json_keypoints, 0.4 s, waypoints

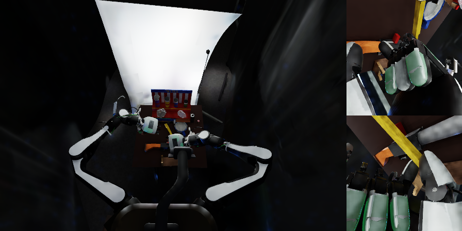R 346 -51 75, -26 1 -97, 2 -100 -1, 9, tips 48 86 63, 47 52 70, 21 76 6, 35 74 -11, 48 72 -25. L 425 128 90, -27 8 -96, 1 -100 -8, 29, tips 31 -97 73, 31 -41 76, 20 -73 13, 36 -71 1, 49 -73 -16. Camera -101 -20 1123, 54 0 -84, 0 -100 1
{"right": {"points": [376.3, -52.4, 190.7, 345.3, -36.9, 74.9, 345.7, -65.7, 74.6], "thumb": [48.1, 86.4, 63.1], "index": [47.0, 51.9, 70.2], "middle": [21.5, 76.0, 5.6], "ring": [34.6, 73.5, -10.5], "little": [48.1, 72.5, -25.0]}, "left": {"points": [457.1, 118.2, 205.1, 425.1, 103.2, 87.8, 424.5, 152.0, 91.9], "thumb": [31.0, -96.6, 72.7], "index": [31.5, -40.8, 75.8], "middle": [19.9, -73.0, 13.4], "ring": [35.8, -71.5, 1.3], "little": [48.9, -72.9, -15.8]}}

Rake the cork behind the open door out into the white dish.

{"right": {"points": [377.7, -50.9, 188.9, 346.9, -40.3, 72.9, 347.1, -60.3, 72.8], "thumb": [48.1, 86.7, 63.2], "index": [47.0, 52.0, 70.2]}, "left": {"points": [456.4, 124.2, 204.7, 425.3, 106.7, 87.1, 424.4, 159.2, 91.4], "thumb": [31.1, -95.9, 72.6]}}
